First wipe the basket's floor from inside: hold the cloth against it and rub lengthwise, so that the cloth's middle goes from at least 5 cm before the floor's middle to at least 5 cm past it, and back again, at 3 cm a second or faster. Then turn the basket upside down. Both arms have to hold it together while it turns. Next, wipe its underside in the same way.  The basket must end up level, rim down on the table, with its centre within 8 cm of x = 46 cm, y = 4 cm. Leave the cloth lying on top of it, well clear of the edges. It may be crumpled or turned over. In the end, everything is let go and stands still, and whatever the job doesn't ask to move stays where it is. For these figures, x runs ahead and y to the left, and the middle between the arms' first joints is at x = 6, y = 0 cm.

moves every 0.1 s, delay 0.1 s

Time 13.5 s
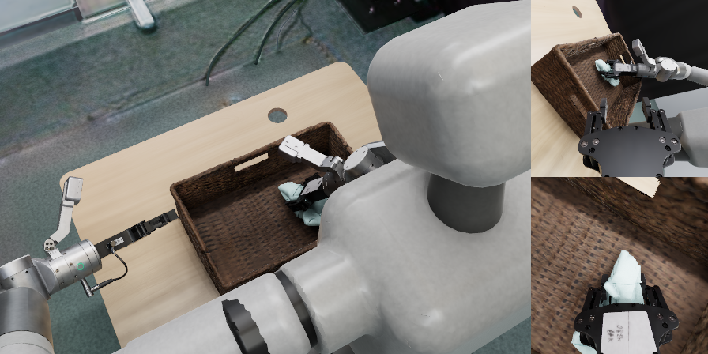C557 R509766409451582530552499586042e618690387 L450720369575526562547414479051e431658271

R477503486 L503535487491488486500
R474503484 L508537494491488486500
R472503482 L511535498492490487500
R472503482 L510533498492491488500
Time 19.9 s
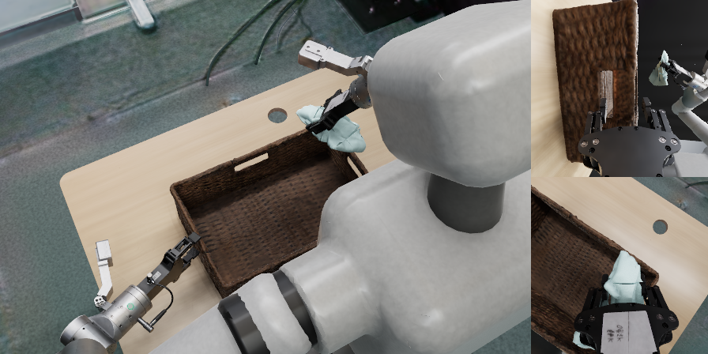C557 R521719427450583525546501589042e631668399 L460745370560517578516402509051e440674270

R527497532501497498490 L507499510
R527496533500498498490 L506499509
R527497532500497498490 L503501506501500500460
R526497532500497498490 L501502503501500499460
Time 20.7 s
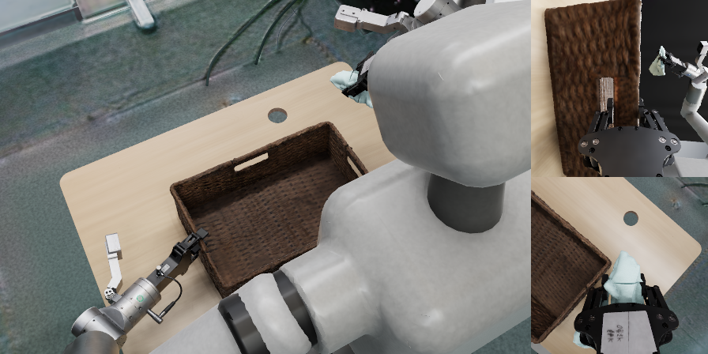C557 R540718449450585519535499594042e640653398 L463746373560516578515402508033e441677272

R516525523499497498490
R510530519499497499490
R504535511499497499490
R502537507499497498490
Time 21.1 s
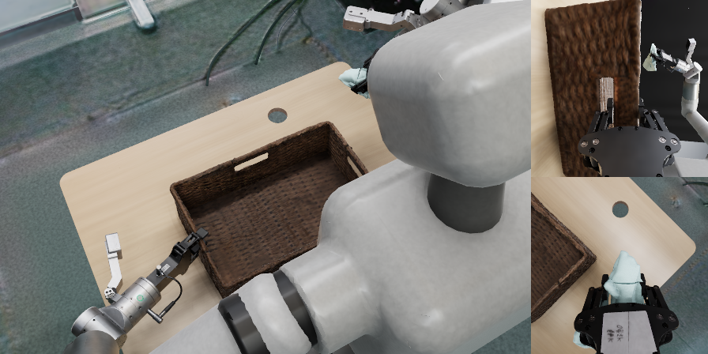C557 R545728458451585516530499595042e638654400 L463746374560516578516402508033e441677272

R498539501499496498490
R497539500499496498490
R496540499498496499490
R496539499498497499490
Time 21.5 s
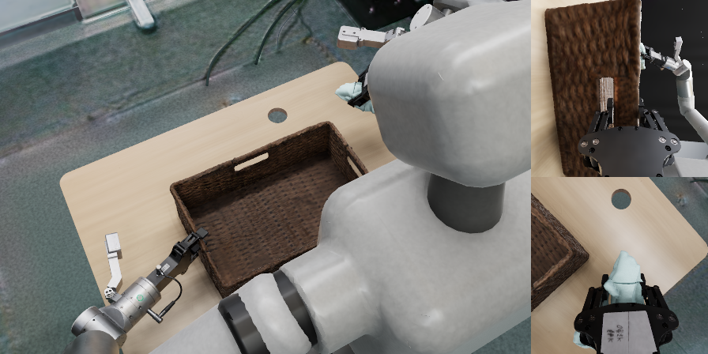C557 R544742460451586513524499597042e633658402 L463746374560516578516402508033e441677272

R496540499499497498490
R496539499499496498490
R496539498499496498490
R496539499499496498490
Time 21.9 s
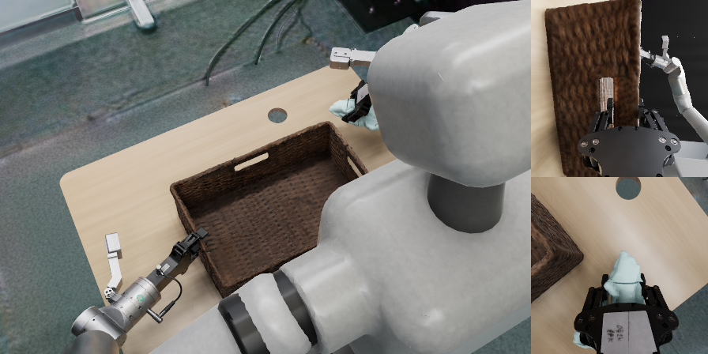C557 R542757460452587510518499598042e625664404 L463746374560516578516402508033e441677272

R496534498499497499490
R498528499499498499490
R500516499499499499514
R500507499499500499512
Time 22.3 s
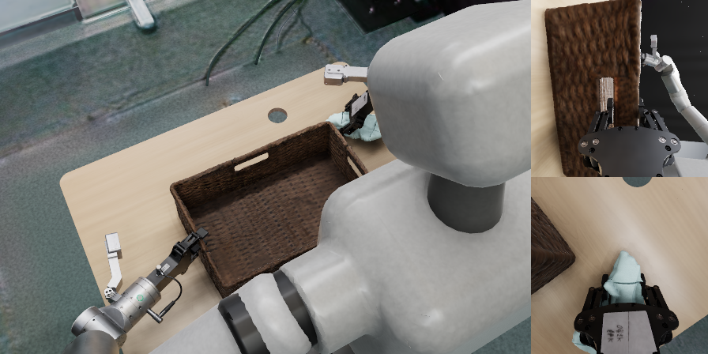C557 R541768460453588507514500599042e618669405 L463746374560516578516402508033e441677272

R500502500500500500527
R500501500500500500518
R498492500500500500512
R496484500
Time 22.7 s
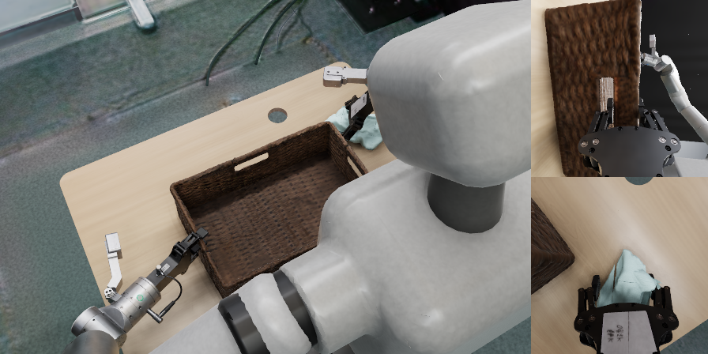C557 R541768460453588507514500599067e618669405 L463746374560516578516402508033e441677272

R493472501
R493467501
R497469498495504505500e513495497
R501474495489507508500e513499495
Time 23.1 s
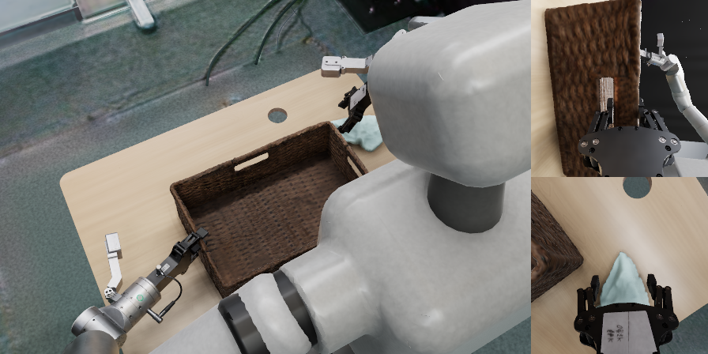C557 R539759459453588506515502599069e621665405 L463746374560516578516402508033e441677272

R507481493486509509500
R508482492486509509500
R511484491487510509500
R511486489487510509500
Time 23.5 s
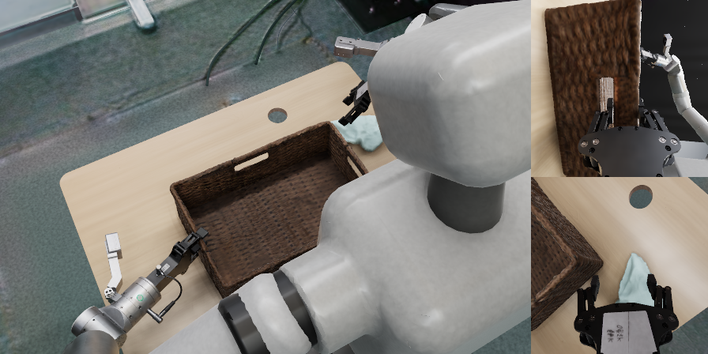C557 R540750456442581496525523594069e626665403 L463746374560516578516402508033e441677272

R510489484486509509483
R509491482486509509483
R509494481486509509488
R509496480486509509500
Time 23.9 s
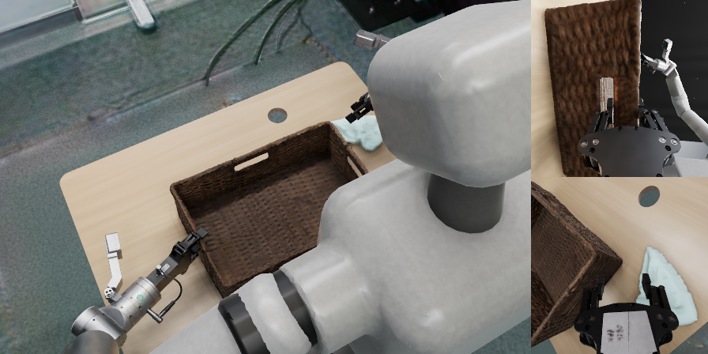C557 R544745450430571489532544584054e633664399 L463746374560516578516402508033e441677272

R509498479486509509500
R509500478486508509500
R509501478486508509500
R508502478486509508500
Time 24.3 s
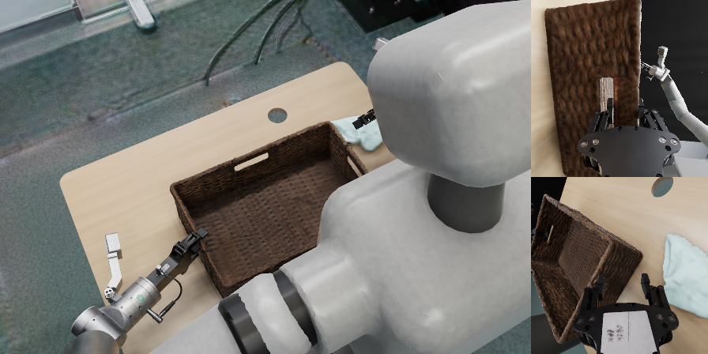C557 R546743441420558485534564569052e639665395 L463746374560516578516402508033e441677272

R508502478485509508500
R508502477485509509500
R508502478486509509500
R508503477486509509500
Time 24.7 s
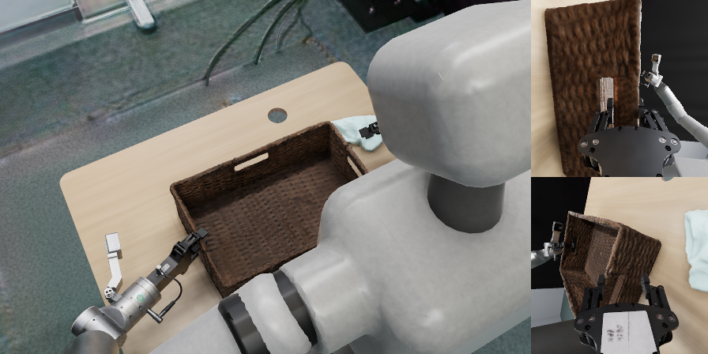C557 R549742433411544486532581549052e643666390 L463746374560516578516402508033e441677272

R508502478486509509500
R508503478486508508500
R505503486491505505500e505506489
R504502488493504504500e504506490
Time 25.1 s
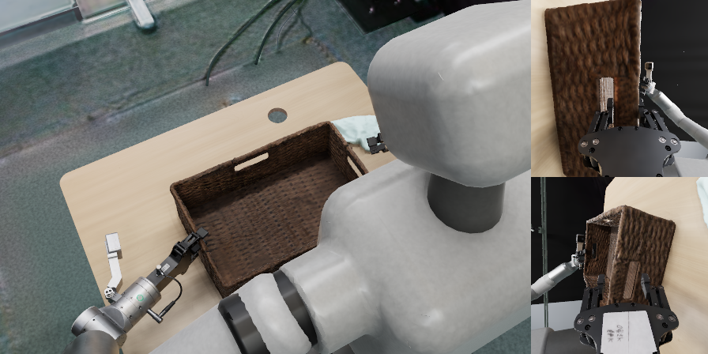C557 R551743425405530489526592530052e646667385 L463746374560516578516402508033e441677272

R503499488492505506500
R504501486491505505500
R503502491494504503500
R502501493496503503500
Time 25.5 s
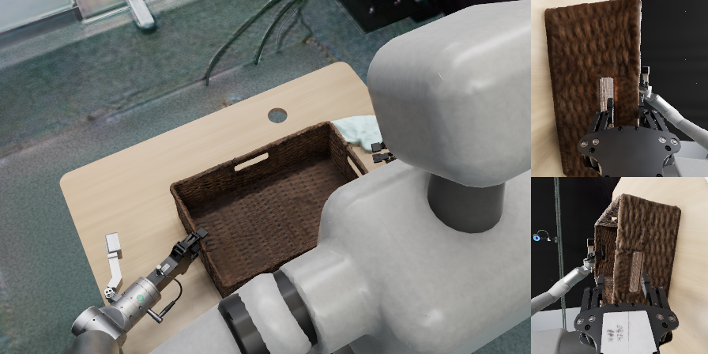C557 R553743421403523492522596518052e647669382 L463746374560516578516402508033e441677272

R502500493496503503500
R503501492495503503500
R503500492495503503500
R503501493495503503500
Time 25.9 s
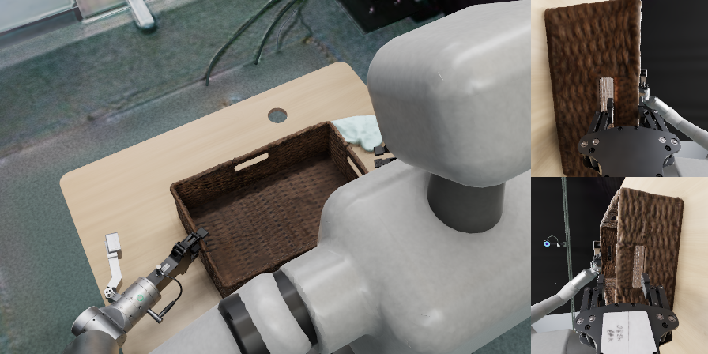C557 R553743418402519495518598512052e648669381 L463746374560516578516402508033e441677272

R502501494496502502500
R501502497
hold
hold
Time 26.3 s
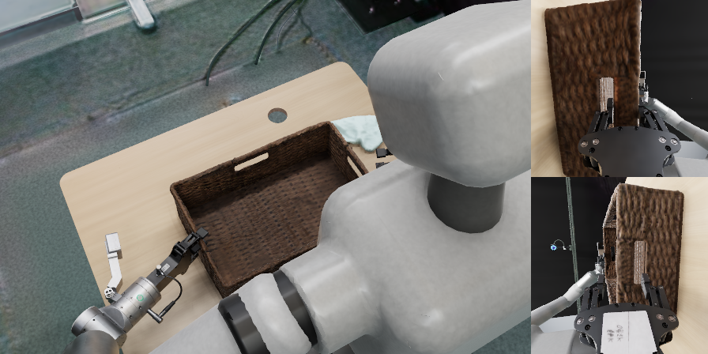C557 R554743417401516497516598508052e648669380 L463746374560516578516402508033e441677272

hold
R490502497500501500500
R481503495500502500500
R484500494
R487500497
R486502500
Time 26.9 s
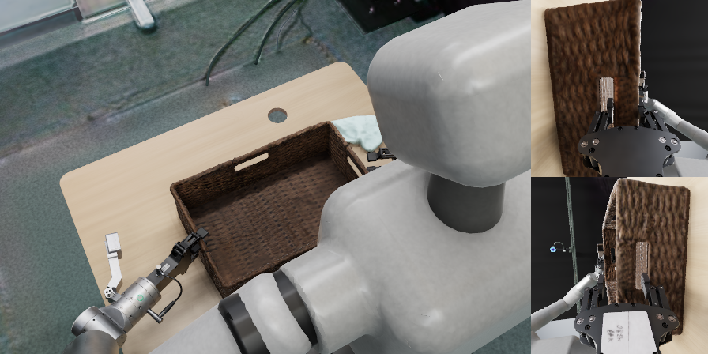C557 R549744415401517498516598507052e648671379 L463746374560516578516402508033e441677272

R485500500
R488499501
R490499502
R490499502
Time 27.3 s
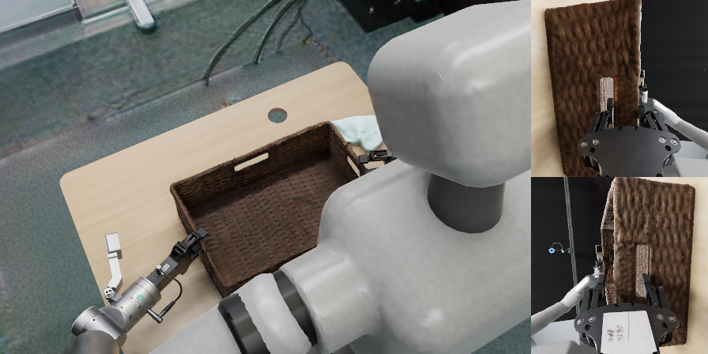C557 R545745415401517498516598507052e646673380 L463746374560516578516402508033e441677272

R491499502
R492499502
R495501502501501501460
R497503502501501500460
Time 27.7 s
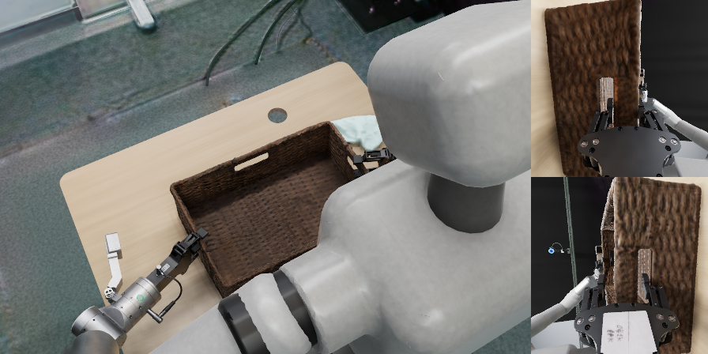C557 R542745415401516498516598507047e645675380 L463746374560516578515402508033e441677272

R499503501500501500460
R499501501500500500468
R499500501500500500468
R499499501500500500468
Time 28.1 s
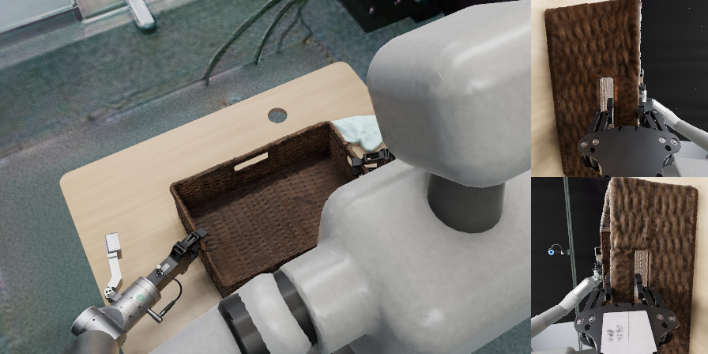C557 R541746415401516499516598507033e645675380 L463746374560516578515402508033e441676272

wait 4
R499484500505496501490 L500486500503502504490
R500470500510491501490 L500471499506505508490
R499462501515488501490 L501465499508509511490
R499462502516488501490 L501469498508511513490
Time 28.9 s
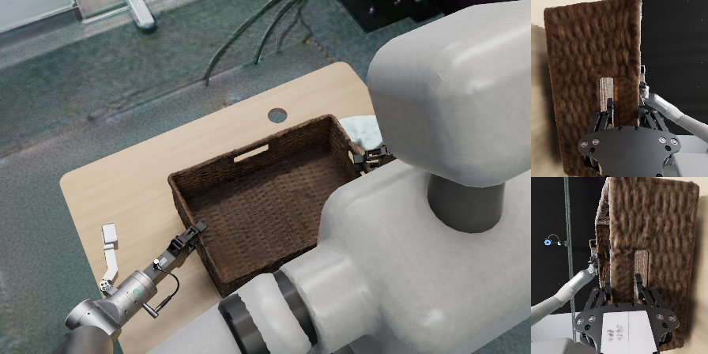C557 R542740414402517492516597517033e646672381 L463738374563515576522403501033e439672270

R499467501517488501490 L499473499509512514490
R499472501517487501490 L498477500509512514490
R498477501517488502490 L498483500510511514490
R498480501517489503490 L497486501511511514490
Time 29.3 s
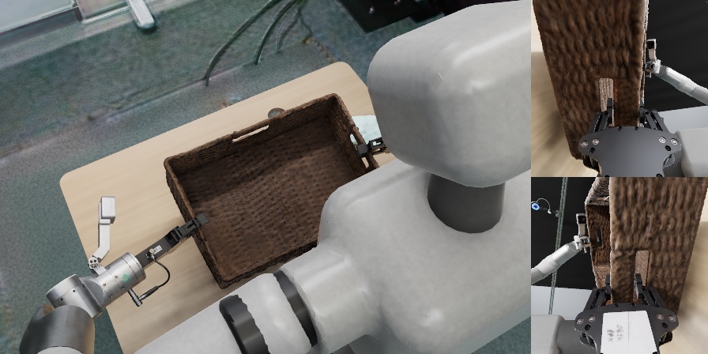C557 R542730414404521479511590542033e648665384 L464728373572518567539409483033e435666270

R498483500517489503490 L497489501511510514490
R498484499517489503490 L497489502511509514490
R498486499518490503490 L498491501511508515490
R498488498518491503490 L498492502512508515490
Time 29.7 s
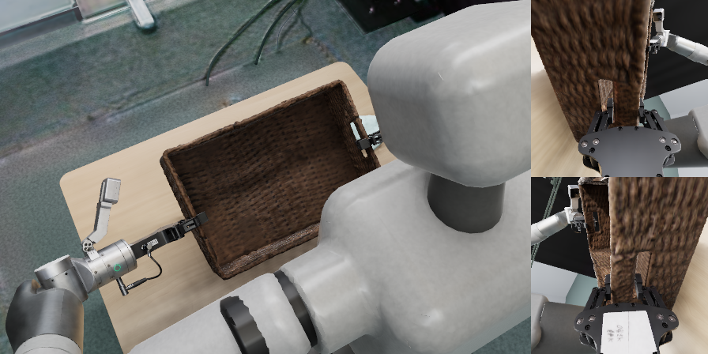C557 R542725415408526471501577564033e648663386 L464724373578524558551422463033e433664271

R499492497518491503490 L498495502512507515490
R499494497518492502490 L498496502513506515490
R499496498518493502490 L499497501513506514490
R499497498519492503490 L499498501513507514490
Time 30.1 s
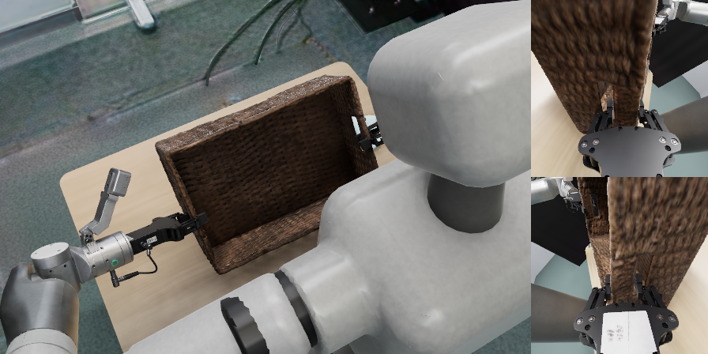C557 R542723415410531469492557582033e648661387 L463723373577531555561443446033e433662271

R500500498519492503490 L500499501513507515490
R499500499519493502490 L500499502513506514490
R499500498519494502490 L500499501513506514490
R500500498519494503490e504500495 L501500500514505514490
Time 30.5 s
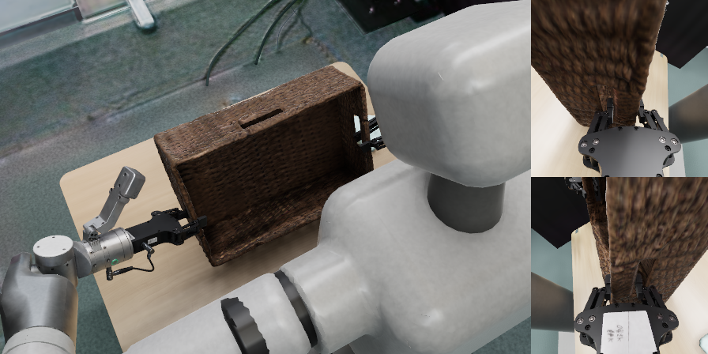C557 R541723415412537470482532593033e649659386 L463724373575537554565467432033e432660270

R501502497519494503490e504500494 L501500501515505514490
R500503497518496504490 L501501500514504513490
R500503497518497505490 L501501501515503512490
R501504497519497505490 L502501500516503512490
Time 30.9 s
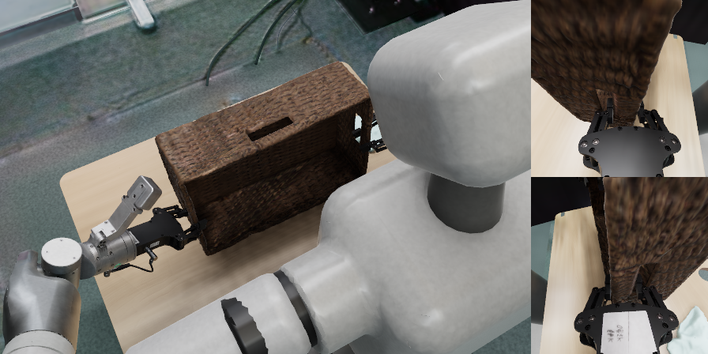C557 R541724415412540476475504597033e651659385 L463725373571541558565496424033e432657268

R502506496519497505490 L502502500516502512490
R501507496518498505490 L502503500516501512490
R502509496518498505490 L501504500516501511490
R502509496518498505490 L501504500516501511490
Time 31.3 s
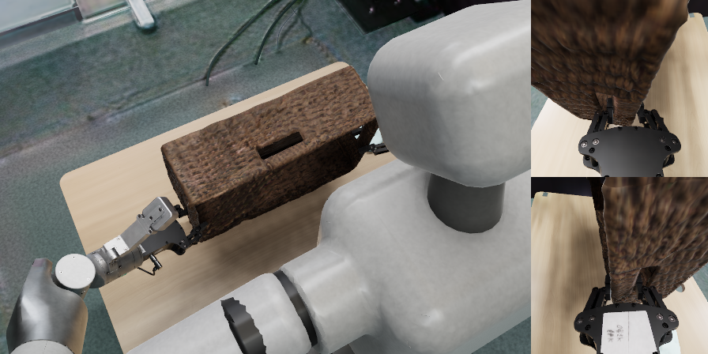C557 R541725416409538485474474593033e652657383 L462726374565540565561525425033e433656266

R502510496518499506490 L501506500516501511490
R502511497517500506490 L501506500516501511490
R501513498517500506490 L501507500517500510490
R501512499517499507490 L500507501517500509490
